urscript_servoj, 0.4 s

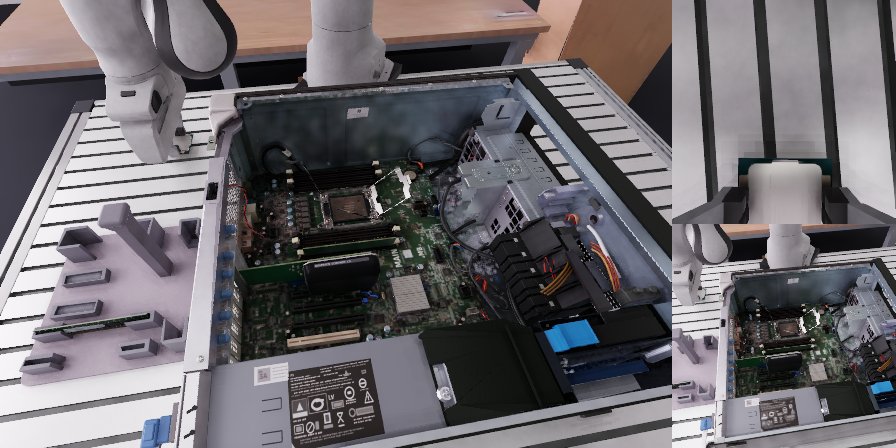R joints -29 23 -4 -159 1 181 -111, 291 -199 22, -3 -1 -100, 84 53 -4, 39. Camera 576 294 434, -51 -27 -82, -47 88 0
servoj([-0.4985, 0.3997, -0.0743, -2.7763, 0.0166, 3.1544, -1.9337])
rq_move(126)

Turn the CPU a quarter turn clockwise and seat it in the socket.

servoj([-0.1633, -0.0654, -0.3242, -2.8651, -0.1692, 2.7696, -1.4392])
rq_move(137)
